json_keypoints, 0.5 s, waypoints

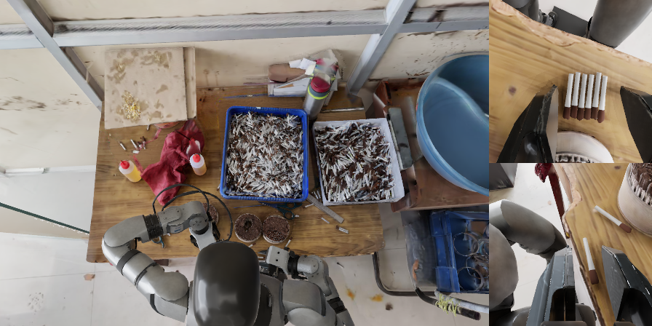R 102 -66 10, 18 81 -56, 96 -26 -6, 23. L 149 90 12, -32 -14 -94, -40 92 0, 48. Camera 35 -16 1032, 34 0 -94, 0 -100 0
{"right": {"points": [80.0, -163.4, 76.5, 81.4, -60.5, 11.2, 122.7, -71.7, 8.5]}, "left": {"points": [187.0, 106.4, 125.0, 135.4, 120.8, 12.3, 162.7, 58.6, 12.3]}}

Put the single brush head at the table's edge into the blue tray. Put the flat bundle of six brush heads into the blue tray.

{"right": {"points": [79.6, -164.2, 73.8, 86.0, -62.4, 8.3, 118.7, -71.3, 6.4]}, "left": {"points": [187.5, 105.7, 124.9, 137.4, 116.5, 12.5, 160.8, 62.8, 12.1]}}
